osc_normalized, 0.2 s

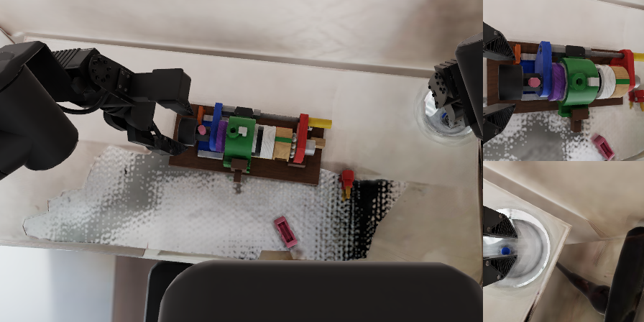R 431 -310 22, 11 -24 -96, -91 -42 0, 23. L 345 154 67, -2 -47 -88, -100 4 0, 57. Camera 135 36 855, 21 2 -98, 9 -100 0

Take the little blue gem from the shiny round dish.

[0.005, -0.004, -0.009, 0.000, 0.000, 0.000, 0.57, 0.001, 0.002, 0.001, 0.000, 0.000, 0.000, -0.03]
